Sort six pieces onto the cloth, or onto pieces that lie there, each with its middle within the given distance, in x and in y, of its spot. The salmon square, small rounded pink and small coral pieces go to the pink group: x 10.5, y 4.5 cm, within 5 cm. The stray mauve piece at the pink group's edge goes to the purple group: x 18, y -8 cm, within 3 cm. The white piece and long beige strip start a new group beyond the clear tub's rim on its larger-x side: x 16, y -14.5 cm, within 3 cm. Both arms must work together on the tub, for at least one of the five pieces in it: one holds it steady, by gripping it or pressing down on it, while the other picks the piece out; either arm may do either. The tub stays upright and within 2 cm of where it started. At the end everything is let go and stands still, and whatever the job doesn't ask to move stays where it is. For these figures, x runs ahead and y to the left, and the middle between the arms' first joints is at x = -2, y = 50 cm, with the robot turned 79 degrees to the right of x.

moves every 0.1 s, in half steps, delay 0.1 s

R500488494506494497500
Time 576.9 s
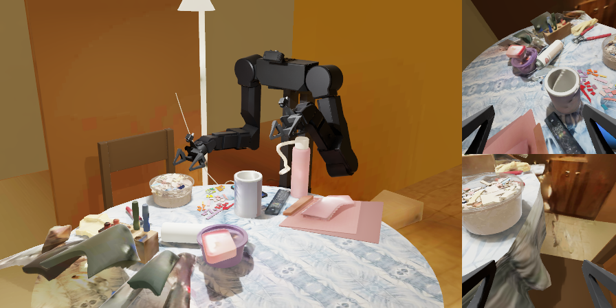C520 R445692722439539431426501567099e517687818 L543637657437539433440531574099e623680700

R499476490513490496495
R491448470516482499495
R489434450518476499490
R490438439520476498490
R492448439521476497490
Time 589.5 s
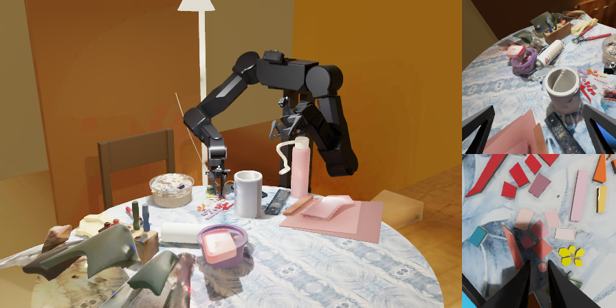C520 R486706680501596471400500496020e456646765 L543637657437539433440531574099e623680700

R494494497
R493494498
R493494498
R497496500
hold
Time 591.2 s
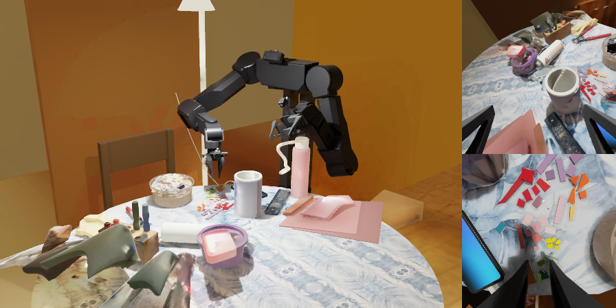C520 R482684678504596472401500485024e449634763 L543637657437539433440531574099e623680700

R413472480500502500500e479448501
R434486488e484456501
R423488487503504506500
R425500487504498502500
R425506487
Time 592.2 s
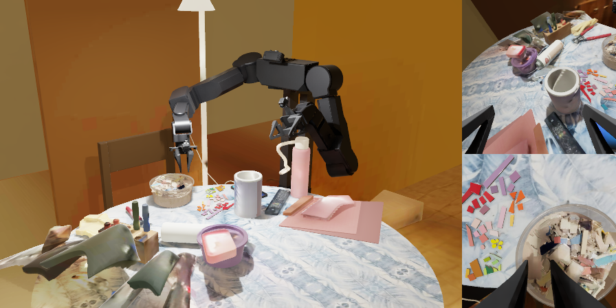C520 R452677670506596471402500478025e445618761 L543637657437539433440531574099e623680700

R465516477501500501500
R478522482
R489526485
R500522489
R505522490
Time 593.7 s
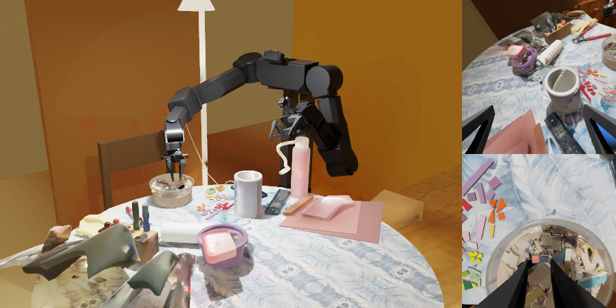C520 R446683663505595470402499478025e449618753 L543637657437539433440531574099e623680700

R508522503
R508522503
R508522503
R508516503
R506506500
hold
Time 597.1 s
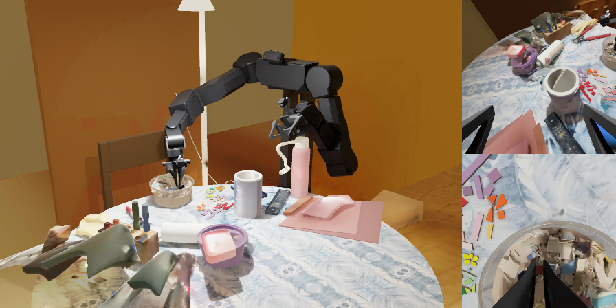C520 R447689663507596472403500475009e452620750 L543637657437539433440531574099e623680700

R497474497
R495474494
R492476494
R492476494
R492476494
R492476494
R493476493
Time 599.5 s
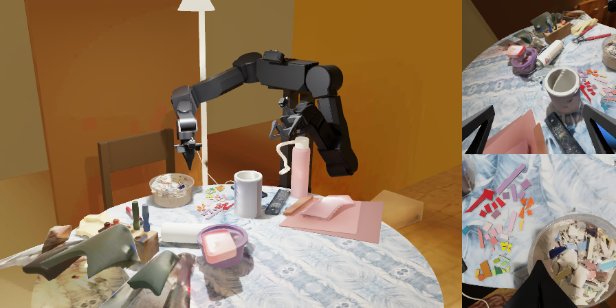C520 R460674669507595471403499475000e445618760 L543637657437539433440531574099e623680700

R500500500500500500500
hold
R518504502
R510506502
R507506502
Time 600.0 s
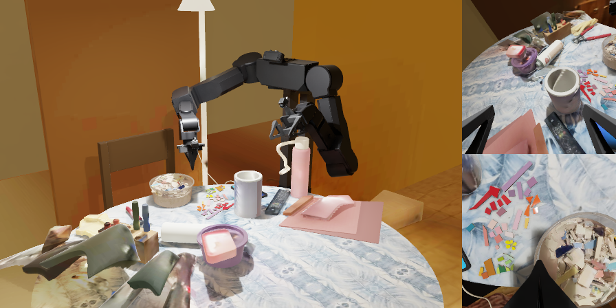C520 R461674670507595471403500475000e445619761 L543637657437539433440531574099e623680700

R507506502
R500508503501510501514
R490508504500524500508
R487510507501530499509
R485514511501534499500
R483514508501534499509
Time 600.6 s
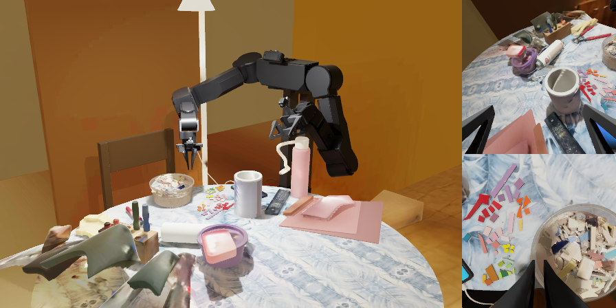C520 R458674670501595470400499494011e445620762 L543637657437539433440531574099e623680700

R486512508501532499507e501506501
R483512508501534499511e503502497
R484512506501532501508
R487516507503532500509
R491518503503532500505
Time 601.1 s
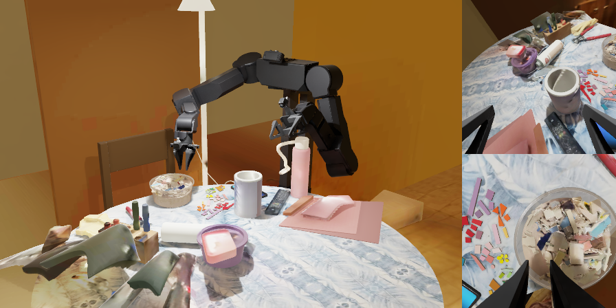C520 R451675671492595471404500527025e445622762 L543637657437539433440531574099e623680700

R497524500503532500500
R506530495501530499500
R516532485501514499500
R512532483e514506476
R506524489e509498483
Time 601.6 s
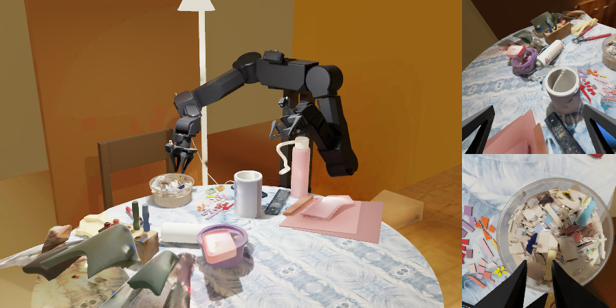C520 R447678672485595474413500549028e447624760 L543637657437539433440531574099e623680700

R507524493
R508518488
R512518489
R513520491
R513520488
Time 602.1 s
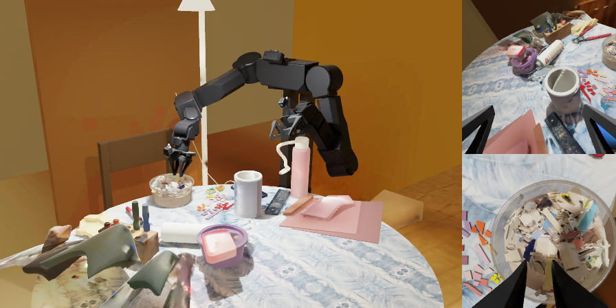C520 R446681671484595474413499550028e448624759 L543637657437539433440531574099e623680700

R515524489
R516526491
R516524494
R519522496
R519520496
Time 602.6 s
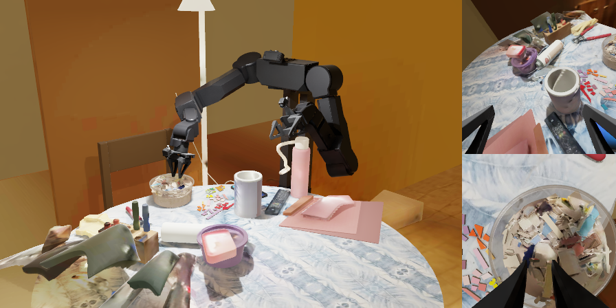C520 R445682670484595474413499550028e448624758 L543637657437539433440531574099e623680700

R520518495
R521518497
R521518497
R517516498
R506508500
hold
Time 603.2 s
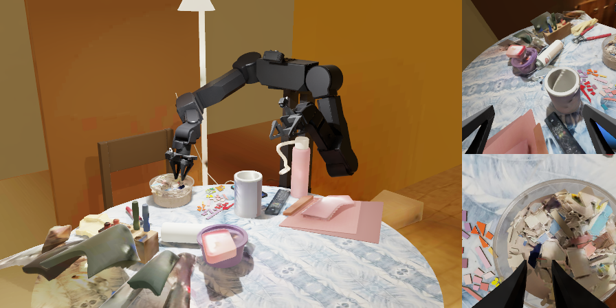C520 R447684669485596475413499549028e450625756 L543637657437539433440531574099e623680700

hold
hold
R499508496512504492506
R497512494520508487506
R491504487516508494500
R485490487506504500500
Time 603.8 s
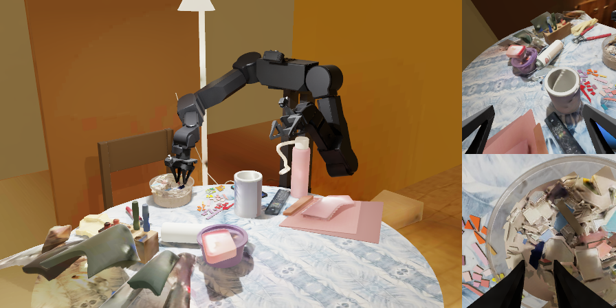C520 R449689670491598485414500551033e452626753 L543637657437539433440531574099e623680700

R485492492
R490500498
R496500496
R499502496e500488494
R500502494e500486494
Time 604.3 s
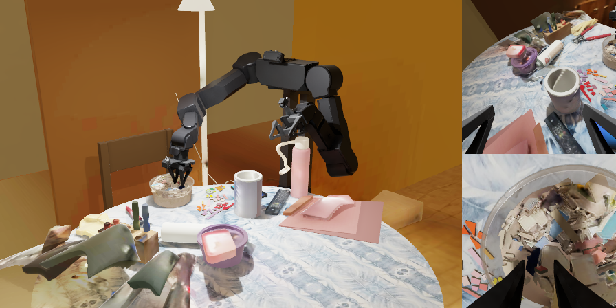C520 R447689669491599486415500553033e453624751 L543637657437539433440531574099e623680700

hold
hold
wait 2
R500500500499500501495
R500498500499500501495
R501498499500500500491
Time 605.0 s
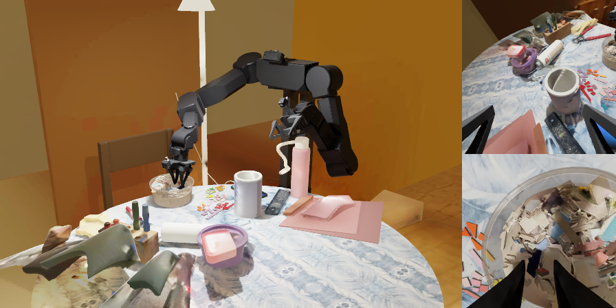C520 R447689669491599486415499552031e453623750 L543637657437539433440531574099e623680700

R501500501500500500494
hold
hold
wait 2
R497500503500500500495
R499502501500500500495
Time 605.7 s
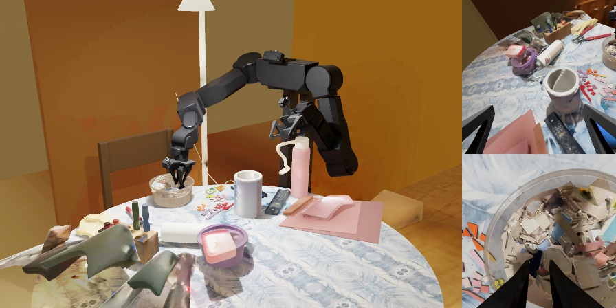C520 R447689668490598486415499552022e453623750 L543637657437539433440531574099e623680700

R500500500500500500494
hold
hold
hold
hold
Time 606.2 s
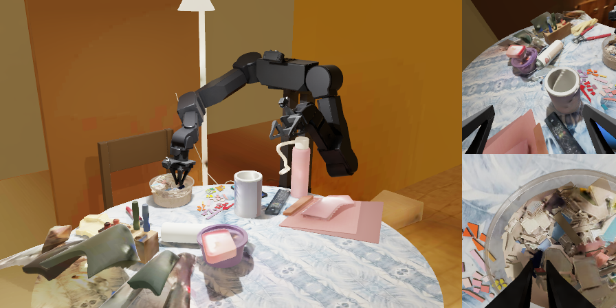C520 R447689668490598485415499552015e453623750 L543637657437539433440531574099e623680700

hold
R499502501500500500495
R500502500500500500495
R501502501500500500494
R501502501500500500495
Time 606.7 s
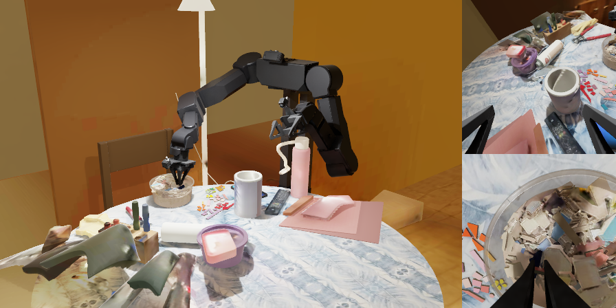C520 R447689668490598486415499552010e453623750 L543637657437539433440531574099e623680700

R501502501500500500495
R503502500500498500495
R503502500500498500495
R503500500500500500505
hold
hold
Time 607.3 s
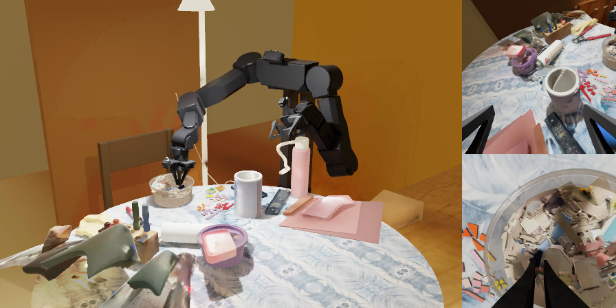C520 R447689668490598485415499552009e453623750 L543637657437539433440531574099e623680700

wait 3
R500488500
R500476500
R510448496490496504500
R513420493478494509500
R533426494473490512500
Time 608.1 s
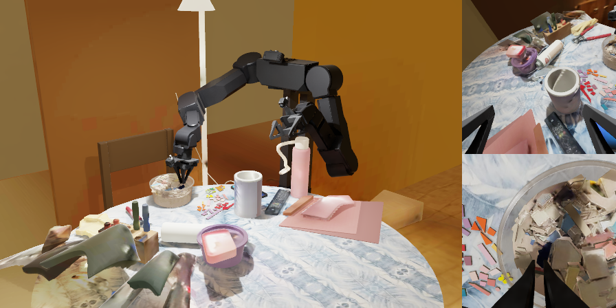C520 R451687669491598484414500551009e452623751 L543637657437539433440531574099e623680700

R550442489471490513500
R561458487474490510500
R570482493474490508500
R567496495473490509500
R562498499477490508500
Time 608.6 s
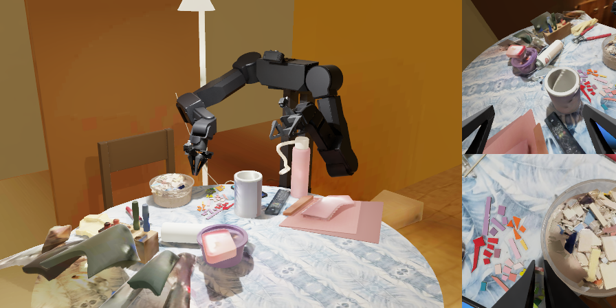C520 R465679667482590461410501544009e451627756 L543637657437539433440531574099e623680700

R559502499478492509500
R560504494474492510500
R565516497480490508500
R571528497481490506500
R573524487476490509500
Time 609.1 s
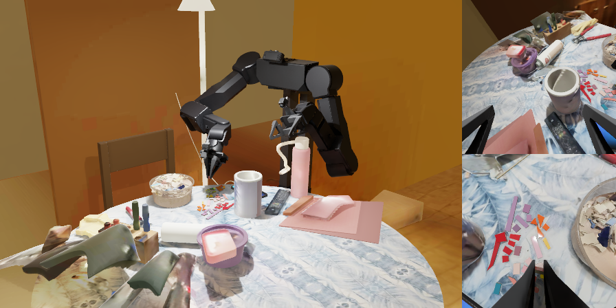C520 R478683667478579443408502539009e454638758 L543637657437539433440531574099e623680700

R560518491483490505500
R553526495487492504500
R540522487481494509500
R543534490483492508500
R540544496487492507500e536552513
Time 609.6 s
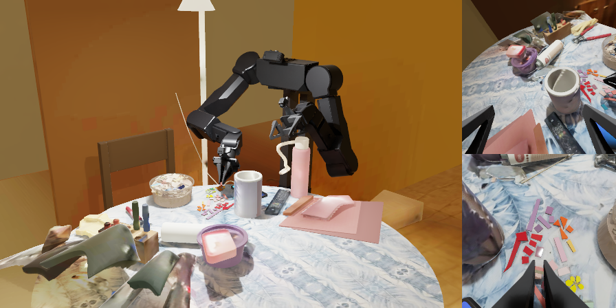C520 R491689666477566428405502532009e460649760 L543637657437539433440531574099e623680700

R514538495488498508500e528542515
R506536492490500504500
R498522486488500505500
R492518486491500505500
R490510490
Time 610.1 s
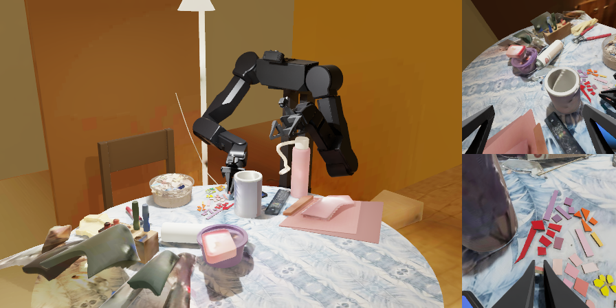C520 R497699667479557421403500526009e466658764 L543637657437539433440531574099e623680700

R488506490497504503500
R488502487494502503500
R489506488
R488508490
R486506485
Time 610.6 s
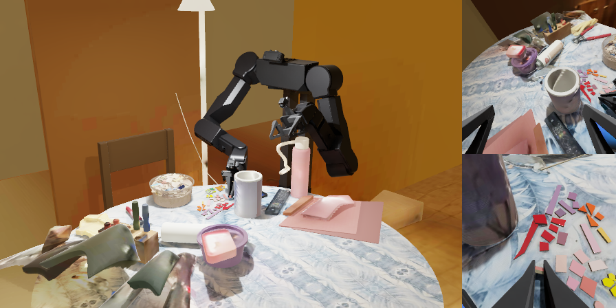C520 R497702667479556420403500525009e468660765 L543637657437539433440531574099e623680700

R488506487
R491504487
R491498487
R489494485
R489492485
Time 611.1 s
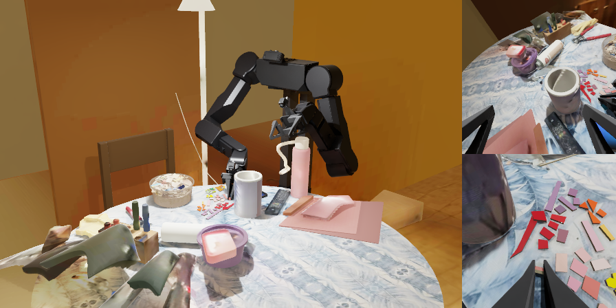C520 R497705667479556420403499525009e468661766 L543637657437539433440531574099e623680700

R489492485
R491492487
R489492488
R492492491
R493494493
R496494493499502501514
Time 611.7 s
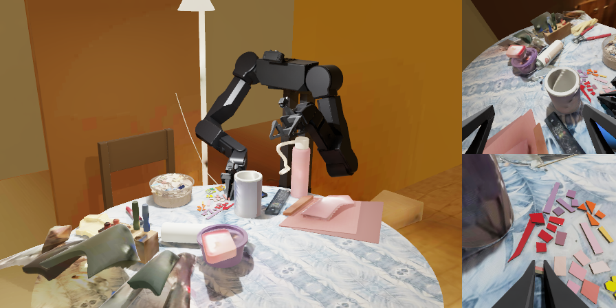C520 R496705666478555420403500526009e469661765 L543637657437539433440531574099e623680700

R499494496499500501513
R499494499499500501509
R496496498
R496496498
R497496500
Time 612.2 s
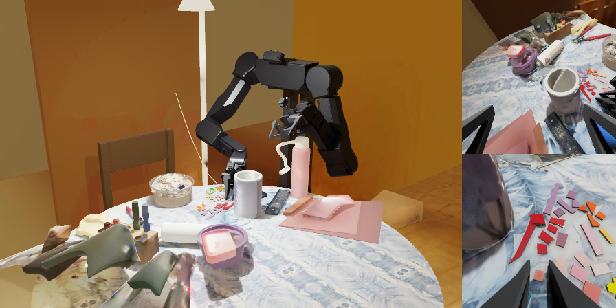C520 R496705666478555420404500526020e469661765 L543637657437539433440531574099e623680700

R497496500
hold
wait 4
R497490500
R499476501
R497468497513502493500
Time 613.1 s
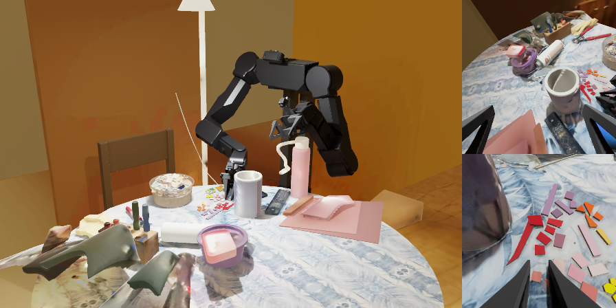C520 R495704665477556420404499527020e468660764 L543637657437539433440531574099e623680700

R497472494527506488500
R489472488532508487500
R496472481529506487500
R499478482529508487506
R489486485532510487506
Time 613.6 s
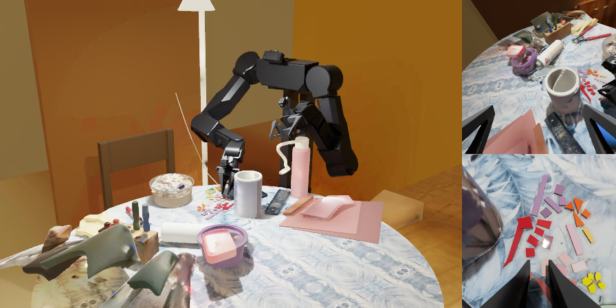C520 R492698665479577439406501534021e465650756 L543637657437539433440531574099e623680700

R479488484532510487506
R477488481532512487500
R477492481533512488500
R481498479533510488500
R484510480519508494500e520486468
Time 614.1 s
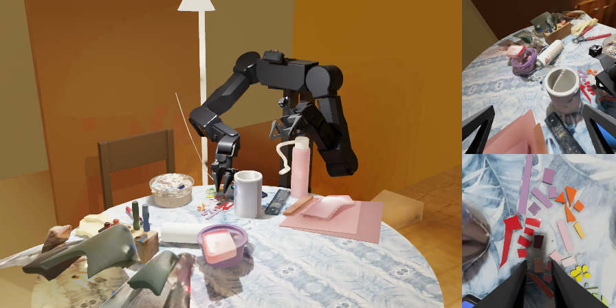C520 R488696664486594468409500542027e465640746 L543637657437539433440531574099e623680700

R488522484509506497500e520508484
R500524497506504497500
R508532503
R513530499
R513528499
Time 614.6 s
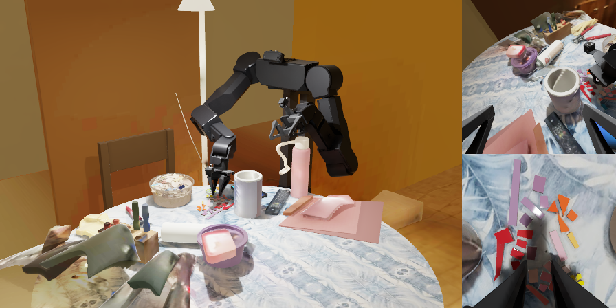C520 R484698660485595474411499545027e467637741 L543637657437539433440531574099e623680700

R511526500
R513526499
R513524502
R515524502
R514524501
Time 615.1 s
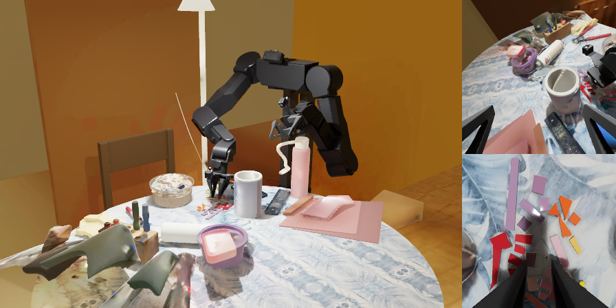C520 R483700659485595474411498545027e468638741 L543637657437539433440531574099e623680700

R514520501
R515518505
R515514505
R515514505
R515514505
R515514505
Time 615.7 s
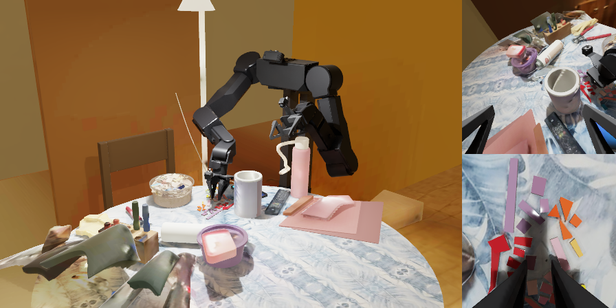C520 R483701659485595474411498545027e469639741 L543637657437539433440531574099e623680700

R514512503
R508506500
hold
hold
hold
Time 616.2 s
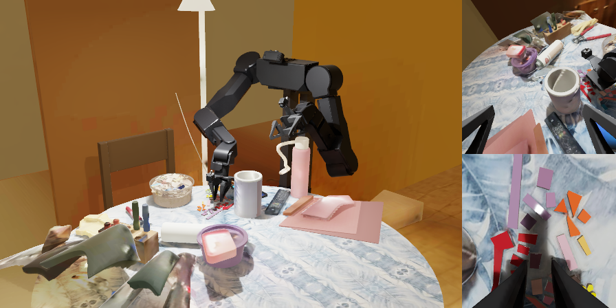C520 R485703660486596475411499545027e469640741 L543637657437539433440531574099e623680700

R500492500500498500500
R500482500499494499500
R499480499494480500500
R496480498492466500500
R479484506493464501500
R463484510493466504500
R467482506493466504500
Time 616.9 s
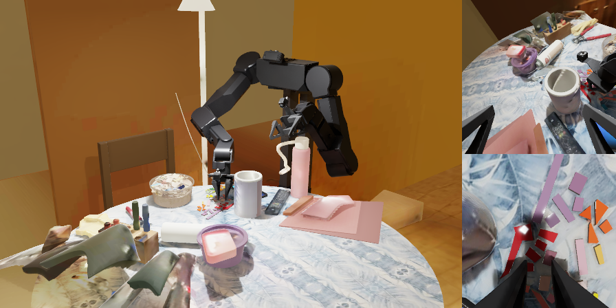C520 R489701659497595468402504521027e466639744 L543637657437539433440531574099e623680700

R477484508494464503500
R477486508494464503500
R470488509494466503500
R466490510494468503500
R463494510494468505500e475480517
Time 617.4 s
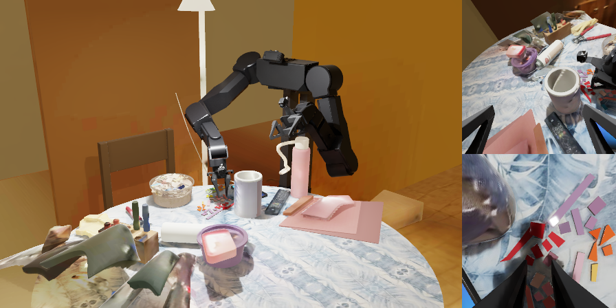C520 R490698658512592463401507485027e460635748 L543637657437539433440531574099e623680700

R460496510496468504500e478480515
R459494508496470504500
R455490504494470505500
R453486503493470507500
R452496507495470507500
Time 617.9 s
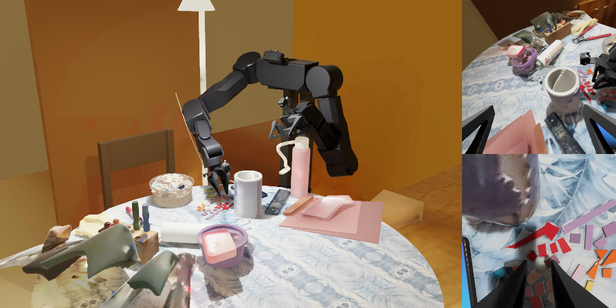C520 R491696659527589463413506452027e457631748 L543637657437539433440531574099e623680700

R457500510497468506500
R456500505495470507500
R460496501494468505500
R476498498494466505500
R485500492494466505500
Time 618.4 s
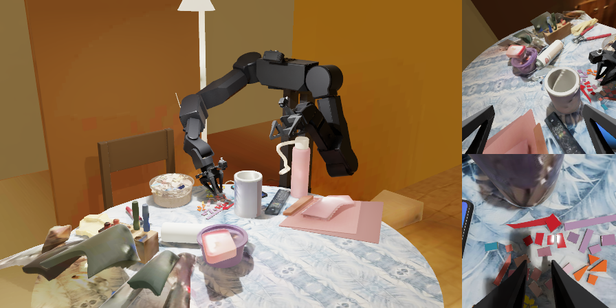C520 R486697662539587468433503426027e457625745 L543637657437539433440531574099e623680700

R489508491498478504500
R485514490501494507500
R485510495501500507500e507502493
R492510500
R497510494
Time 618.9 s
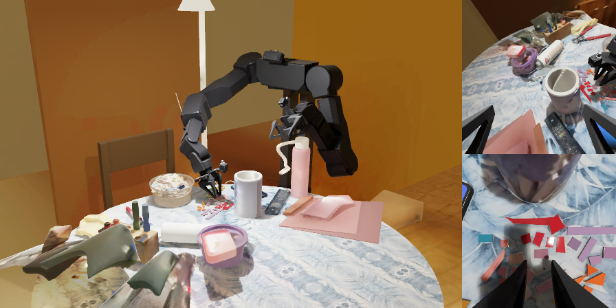C520 R485699661541587472443500418027e462622739 L543637657437539433440531574099e623680700

R503514497
R506516500
R504516499
R501514501
R501514501
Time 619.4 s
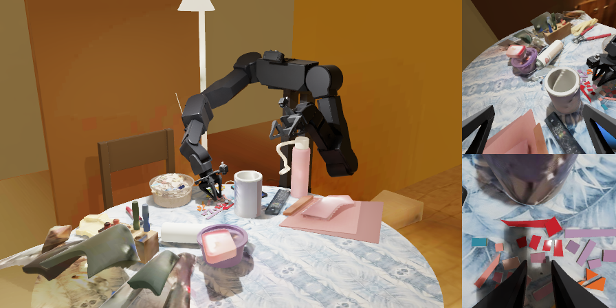C520 R486701659541587471443500418027e463623738 L543637657437539433440531574099e623680700

R501514501
R500514503
R501510504
R500508506
R497508506
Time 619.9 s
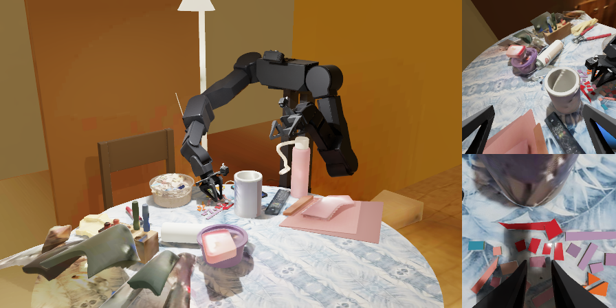C520 R487702659541586471443500418027e464624737 L543637657437539433440531574099e623680700

R498506504
R497506506
R498506504
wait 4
R507504496500500500508
R513508493500500500508
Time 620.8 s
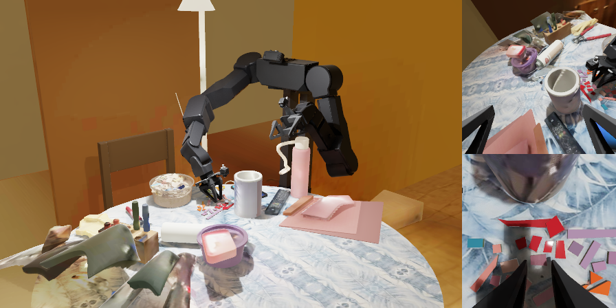C520 R486703659540587472443500418029e465624737 L543637657437539433440531574099e623680700

R512512495500500500505
R504514499
R496512501
R493512501
R499510499
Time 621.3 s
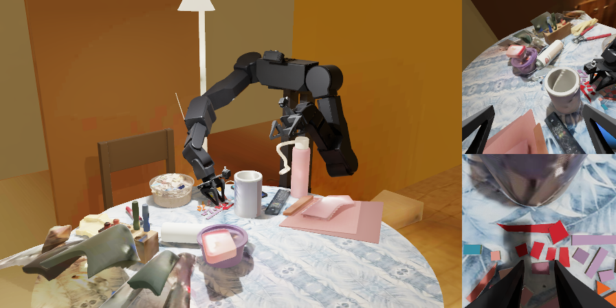C520 R488705659541587472443500418034e466625735 L543637657437539433440531574099e623680700

R499510499
R500506500
R500506500
R501506499
R501506499
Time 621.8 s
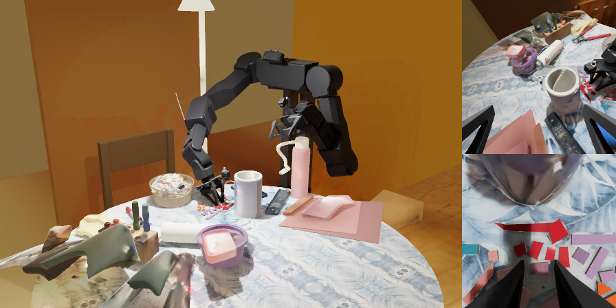C520 R488706659541586472443500418034e467625735 L543637657437539433440531574099e623680700

R500506500501500501495
R500506500501500501495
R501506501501500501490
R503506503501500501490
R504506504501500501490
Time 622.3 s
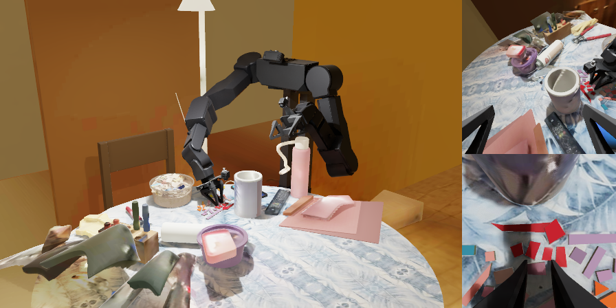C520 R487706658541587471443500418024e467625734 L543637657437539433440531574099e623680700

R506506503500498500490
R504506504501500499492
R503506506501500499493
R504506504501500499495
R504506504500500500505
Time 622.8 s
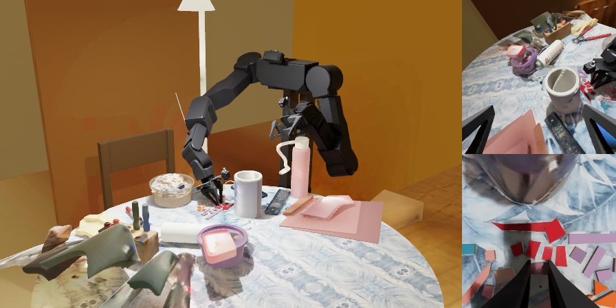C520 R487706658540587471443500418019e467625734 L543637657437539433440531574099e623680700

R504498504
R501490504
R501484504
R496474501
R487478501
